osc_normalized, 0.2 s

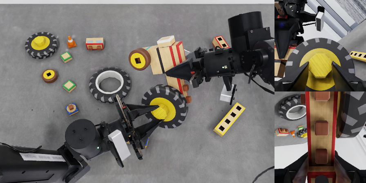R 341 -81 243, 18 83 -52, -79 44 42, 31. L 249 -47 190, 43 -90 8, -58 -35 -74, 34. Camera -3 2 716, 51 0 -86, 1 -100 1

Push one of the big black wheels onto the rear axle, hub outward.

[-0.001, -0.001, 0.001, 0.000, 0.000, 0.000, 1.00, 0.002, 0.001, 0.009, -0.003, -0.004, 0.001, -0.24]
